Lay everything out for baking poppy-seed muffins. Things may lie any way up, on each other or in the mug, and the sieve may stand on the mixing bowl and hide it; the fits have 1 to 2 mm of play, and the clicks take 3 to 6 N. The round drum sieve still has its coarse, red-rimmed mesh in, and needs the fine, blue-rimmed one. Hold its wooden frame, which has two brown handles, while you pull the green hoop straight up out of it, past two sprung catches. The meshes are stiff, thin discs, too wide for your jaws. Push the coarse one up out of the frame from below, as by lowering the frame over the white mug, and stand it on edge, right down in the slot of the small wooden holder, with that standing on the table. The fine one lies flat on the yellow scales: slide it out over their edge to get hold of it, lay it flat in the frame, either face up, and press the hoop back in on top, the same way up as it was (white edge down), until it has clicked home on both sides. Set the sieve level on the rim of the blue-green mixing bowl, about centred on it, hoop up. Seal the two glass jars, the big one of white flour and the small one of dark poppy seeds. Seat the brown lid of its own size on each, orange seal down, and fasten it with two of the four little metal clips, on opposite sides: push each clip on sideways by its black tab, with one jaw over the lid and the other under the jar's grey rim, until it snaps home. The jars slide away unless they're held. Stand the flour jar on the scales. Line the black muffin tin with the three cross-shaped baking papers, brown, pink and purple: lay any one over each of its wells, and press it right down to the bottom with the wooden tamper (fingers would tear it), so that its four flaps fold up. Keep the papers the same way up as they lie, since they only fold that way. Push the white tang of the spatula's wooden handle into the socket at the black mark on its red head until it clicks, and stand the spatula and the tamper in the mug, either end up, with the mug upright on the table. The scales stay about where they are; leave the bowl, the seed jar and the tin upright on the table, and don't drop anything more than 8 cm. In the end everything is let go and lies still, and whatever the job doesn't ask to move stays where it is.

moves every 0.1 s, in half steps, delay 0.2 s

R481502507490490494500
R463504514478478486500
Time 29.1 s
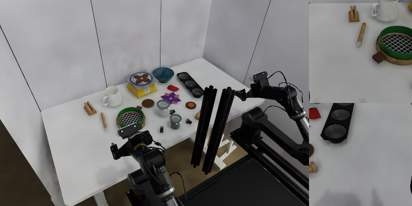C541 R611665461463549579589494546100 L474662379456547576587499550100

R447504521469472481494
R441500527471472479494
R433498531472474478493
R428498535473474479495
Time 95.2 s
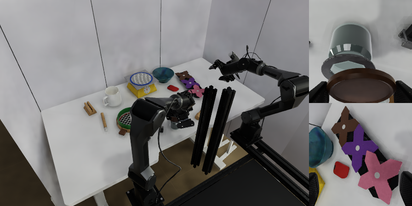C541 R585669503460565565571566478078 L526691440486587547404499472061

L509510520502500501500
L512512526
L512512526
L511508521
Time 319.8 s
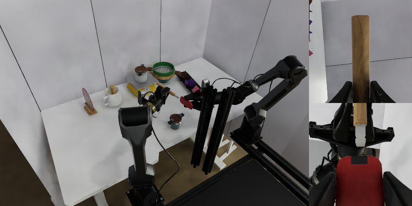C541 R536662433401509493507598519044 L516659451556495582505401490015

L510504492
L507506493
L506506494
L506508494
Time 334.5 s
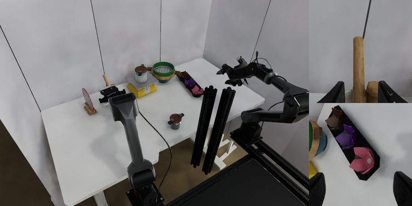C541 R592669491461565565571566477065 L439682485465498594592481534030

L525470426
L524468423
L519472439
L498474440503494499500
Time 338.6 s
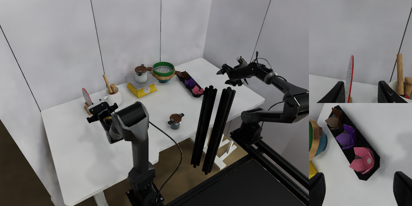C541 R592669491461565565571566477065 L433668438450498587585480548030

done
